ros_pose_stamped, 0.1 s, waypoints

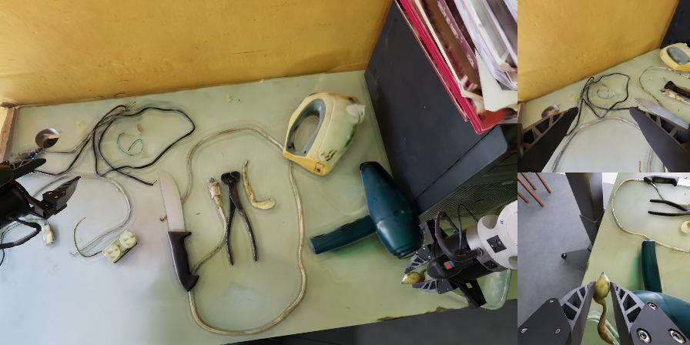R 223 -301 129, -21 33 -92, 89 46 -3, 24. L 360 409 150, 78 -30 -55, -37 -93 -3, 82. Camera 112 -20 799, 40 4 -91, 9 -100 0
right_pose: {position: {x: 0.2228, y: -0.3006, z: 0.1289}, orientation: {x: -0.513, y: -0.835, z: -0.090, w: 0.179}}
right_gripper: {position: 0.0240}
left_pose: {position: {x: 0.3600, y: 0.4088, z: 0.1497}, orientation: {x: 0.864, y: -0.175, z: 0.465, w: 0.078}}
left_gripper: {position: 0.0824}

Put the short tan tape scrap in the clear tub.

right_pose: {position: {x: 0.2217, y: -0.3140, z: 0.1342}, orientation: {x: -0.514, y: -0.835, z: -0.088, w: 0.175}}
right_gripper: {position: 0.0000}
